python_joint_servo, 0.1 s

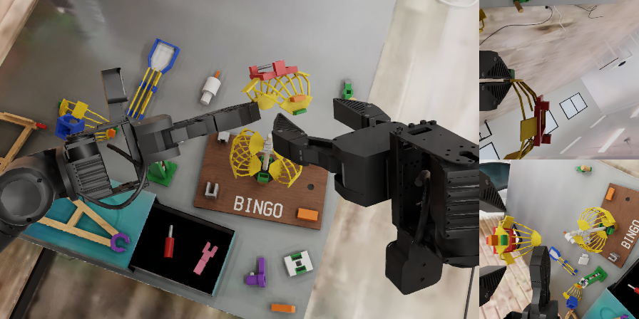R joints -136 -56 96 -126 7 -26 69, 410 -47 443, 65 33 -68, -32 93 15, 72. L joints -53 64 -52 -115 132 28 -2, 472 23 325, 33 -93 -13, -46 -28 84, 4. Camera 154 42 1013, 33 0 -94, -1 -100 0
right.servo_j([-2.376, -0.974, 1.678, -2.195, 0.125, -0.459, 1.196])
right.gripper.move(0.072)
left.servo_j([-0.933, 1.121, -0.915, -2.005, 2.301, 0.490, -0.031])
left.gripper.move(0.004)

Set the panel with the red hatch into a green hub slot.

right.servo_j([-2.386, -0.827, 1.786, -2.000, 0.199, -0.494, 1.087])
left.gripper.move(0.000)
